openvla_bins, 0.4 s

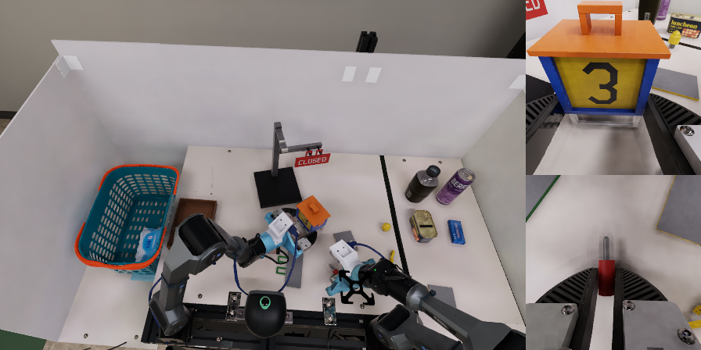R 232 306 921, -19 32 93, 85 -42 31, 16. L 133 160 997, 78 -26 58, 57 68 -46, 80. Camera 952, 1 -57 -82

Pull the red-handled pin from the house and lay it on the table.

128 128 128 128 128 128 0 128 128 128 128 128 128 103
